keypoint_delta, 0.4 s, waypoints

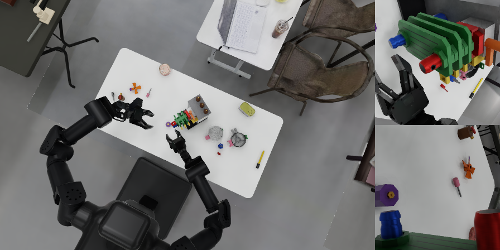R -95 1304 70, -44 53 73, 88 9 47, 49. L -197 1165 133, 76 60 -24, 2 -39 -92, 68. Camera 1383, 0 100 10, 100 0 0

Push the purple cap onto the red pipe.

R486541519513499513506487508 L494486518493485478506498481
